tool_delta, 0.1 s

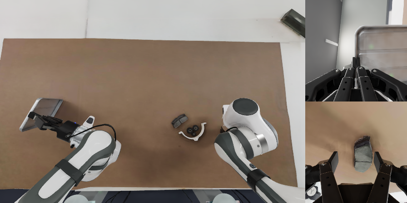R 392 745 -80, 26 89 -37, 76 5 64, 65. L -431 534 18, -89 -17 42, -15 99 8, 4. Camera 764, 2 99 13, 100 -2 0

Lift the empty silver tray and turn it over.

R501508504495500502499 L496501501501501502496
